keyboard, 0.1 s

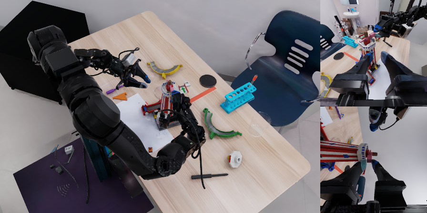R 58 863 658, -33 7 94, -5 -100 6, 13. L -40 863 704, 87 21 -45, -45 -1 -89, 19. Camera 1094, 1 82 57, 100 -1 0

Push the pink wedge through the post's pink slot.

R> z15
